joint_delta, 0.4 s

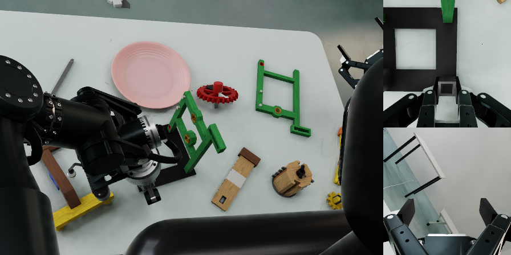R joints 25 -51 51 58 13 38 7, 515 -414 273, 94 33 1, 17 -51 84, 87. L joints -77 7 21 -83 -90 36 -6, 293 26 20, 7 -25 -96, -97 -25 -1, 25. Camera 3 203 857, 42 -30 -85, -15 -95 27

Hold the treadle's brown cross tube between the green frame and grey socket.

L489491514495482492492484
